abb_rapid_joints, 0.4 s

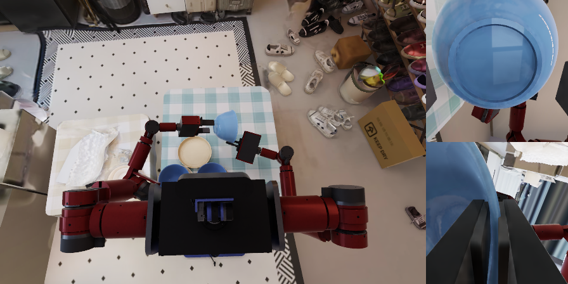R joints 107 -114 98 76 59 -69 -102, 378 -89 215, 37 92 -9, -91 34 -25, 4. L joints -104 -106 114 -85 -57 66 -24, 439 9 274, 10 -96 -25, 2 -25 97, 78. Camera -37 6 1328, 35 -1 -94, -3 -100 0
T_ROB_R: MoveAbsJ [107.4,-114.3,98.1,75.6,58.5,-69.5,-101.6], vmax, fine, tool0;
T_ROB_R: g_MoveTo 4.5;
T_ROB_L: MoveAbsJ [-104.1,-106.4,113.5,-85.4,-56.7,65.7,-24.2], vmax, fine, tool0;
T_ROB_L: g_MoveTo 77.8;

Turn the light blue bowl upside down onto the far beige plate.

T_ROB_R: g_MoveTo 0.0;
T_ROB_L: MoveAbsJ [-106.1,-107.9,114.5,-81.2,-56.0,64.8,-23.8], vmax, fine, tool0;
T_ROB_L: g_MoveTo 78.0;
